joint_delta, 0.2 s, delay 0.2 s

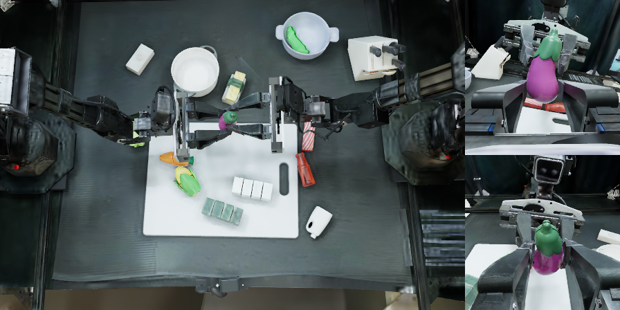R joints -4 1 53 -4 -50 2, 16 -8 185, 1 100 -9, 100 -1 1, 29. L joints 1 16 53 0 -73 -9, 15 0 158, 3 -100 7, -98 -2 17, 32. Camera -281 -12 1048, 25 0 -97, -2 -100 -1

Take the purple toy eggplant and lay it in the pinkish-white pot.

R498500499496500500487 L499500500497500501517
